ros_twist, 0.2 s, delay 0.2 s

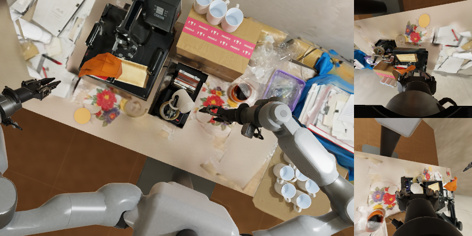R 392 53 348, -17 58 -80, 6 82 58, 88. L 287 663 414, 63 -19 -75, 9 98 -18, 30. Camera 284 145 1331, 5 2 -100, 37 -93 0

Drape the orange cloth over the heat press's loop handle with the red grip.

right_twist: {linear: {x: 0.000, y: 0.000, z: 0.000}, angular: {x: 0.00, y: 0.00, z: 0.00}}
right_gripper: {position: 0.089}
left_twist: {linear: {x: -0.027, y: 0.000, z: 0.013}, angular: {x: 0.01, y: -0.15, z: -0.04}}
left_gripper: {position: 0.030}
